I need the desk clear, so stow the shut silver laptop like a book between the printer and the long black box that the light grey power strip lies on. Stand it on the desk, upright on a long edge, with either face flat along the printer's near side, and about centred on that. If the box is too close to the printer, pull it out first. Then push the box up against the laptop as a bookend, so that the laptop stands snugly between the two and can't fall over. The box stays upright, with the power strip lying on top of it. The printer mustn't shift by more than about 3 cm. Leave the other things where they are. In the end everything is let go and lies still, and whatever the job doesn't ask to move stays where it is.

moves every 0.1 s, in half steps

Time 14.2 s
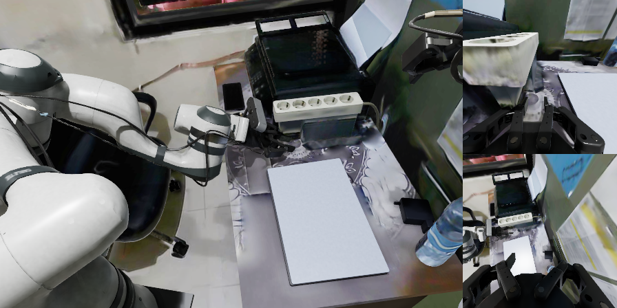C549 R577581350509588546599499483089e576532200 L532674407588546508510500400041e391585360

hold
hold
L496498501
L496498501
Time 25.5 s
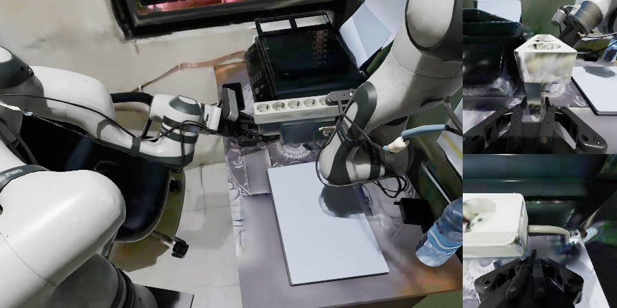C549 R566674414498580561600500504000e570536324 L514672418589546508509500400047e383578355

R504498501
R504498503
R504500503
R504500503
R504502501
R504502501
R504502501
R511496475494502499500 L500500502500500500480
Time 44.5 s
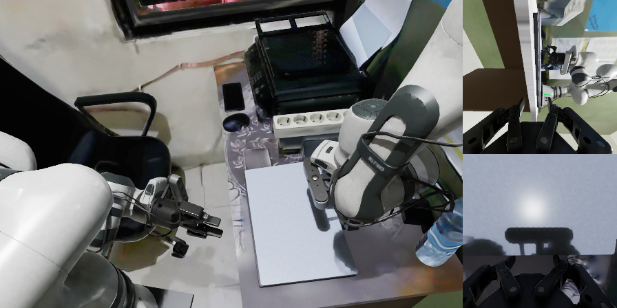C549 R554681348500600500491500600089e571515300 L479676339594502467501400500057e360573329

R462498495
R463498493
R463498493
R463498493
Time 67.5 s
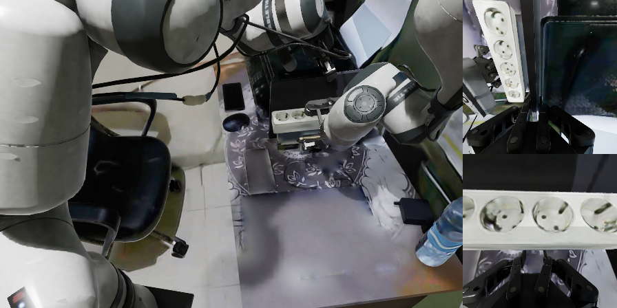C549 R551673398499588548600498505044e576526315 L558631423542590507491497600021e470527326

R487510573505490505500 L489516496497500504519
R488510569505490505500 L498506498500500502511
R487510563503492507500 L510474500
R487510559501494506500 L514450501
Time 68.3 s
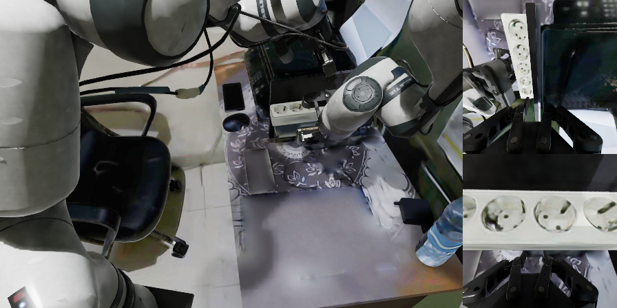C549 R550673405497588548600499508044e577529319 L557624423543590507492496600036e467524324

R490508547 L481424494
R490506547 L475424493
R493504517 L471426491497496504500
R496500487 L470430488497496504500
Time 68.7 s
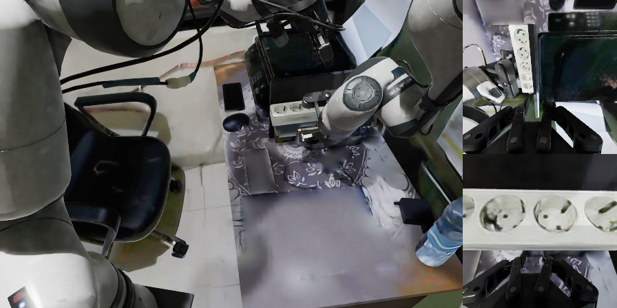C549 R550673405496588548600499509044e577529319 L553613424543590507492496600036e463520322

R497500481 L476446488497496504500
R502494456 L476450486495498503500
R509486441500502502500 L476454486495498505500
R510480435 L478456486497498506500
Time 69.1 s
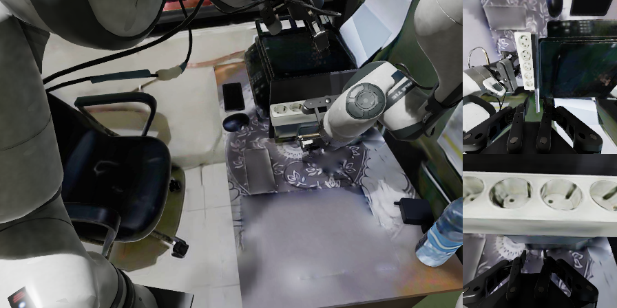C549 R550674400495588547599500511044e579528318 L549605423543590506492497600036e459517319

R511478451 L484468489497496506500
R509474459500502500500 L492478490497496504500
R508474467 L496490491
R508476469498502502500 L497496491
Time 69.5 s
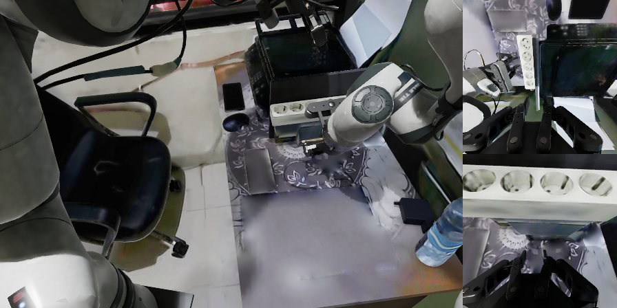C549 R551672394496589546599499511044e580524314 L547603423543590506492497600036e458516318

R505478470 L499496492
R505480472 L501494494
R503482474496502501500 L501494494
R502482476 L501494496
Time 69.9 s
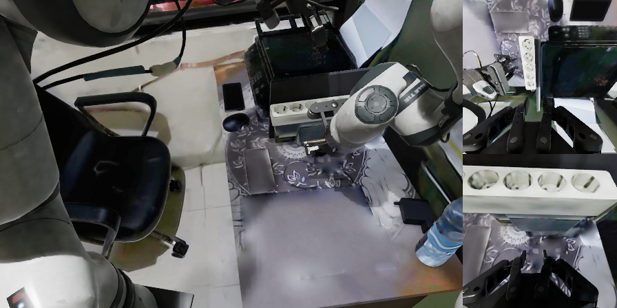C549 R552670390497589546600499510044e579522311 L547602422542591506491498600036e458516318

R500482476494500501500 L502494498
R498484477 L502498502
R499486484
R498490489 L501500504
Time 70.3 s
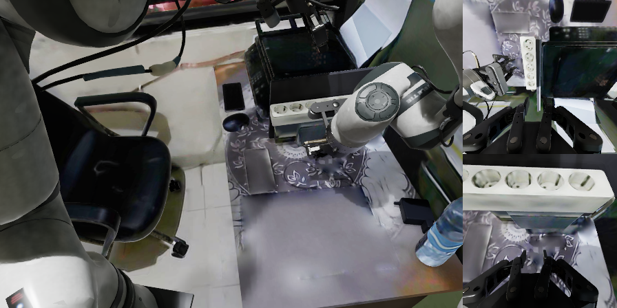C549 R552668388497590544600498509044e578521309 L547602421541591506490498600036e458516318

R497492491 L501500504
R497494493 L504500503
R497496495 L504500503
R499496496 L504502503
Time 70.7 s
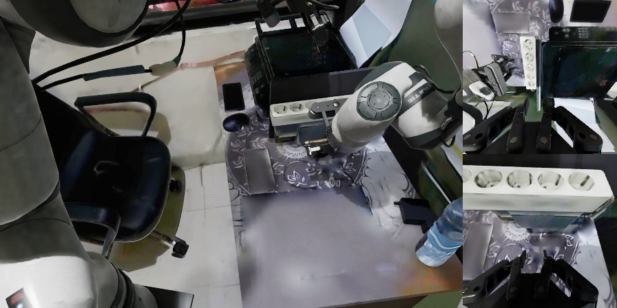C549 R552668387497590544600499510044e578520308 L547602421541591506490498600036e458516318

L502502502
L502502502
L502502502
L502502502
L502504502
L502504502
L502504502
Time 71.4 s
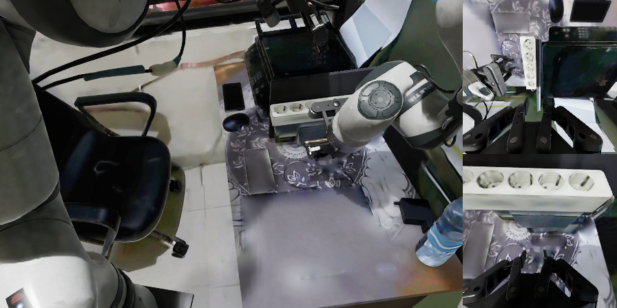C549 R551668387496590543599500510044e578520308 L547602421541591506490498600036e458516318

hold
hold
hold
hold
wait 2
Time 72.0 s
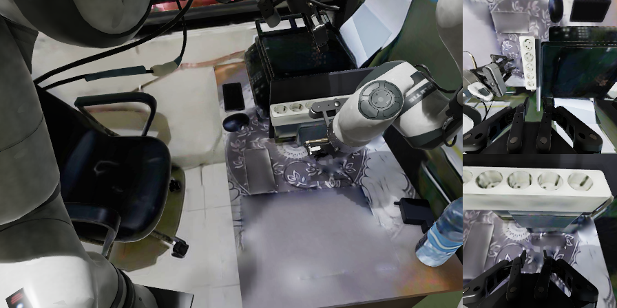C549 R552668387496590543600500510044e578520308 L548602422541591506490498600036e458516318

hold
hold
hold
hold
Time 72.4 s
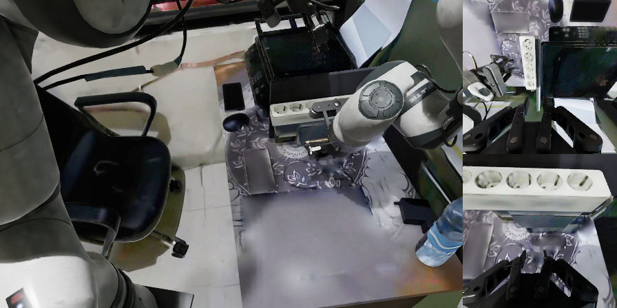C549 R552668387496590543600499510044e578520308 L548602422541591506490498600036e458516318

hold
hold
hold
hold
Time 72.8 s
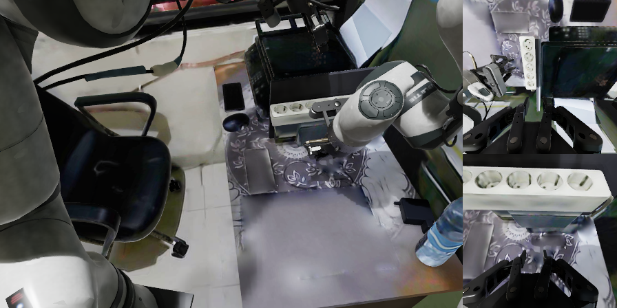C549 R552668387496590543600500510044e578520308 L548602422541591506490498600036e458516318

hold
hold
hold
hold
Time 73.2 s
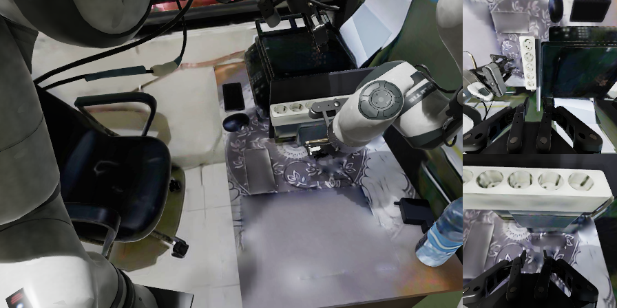C549 R552668387496590543599499510044e578520308 L548602422541591506490498600036e458516318

done
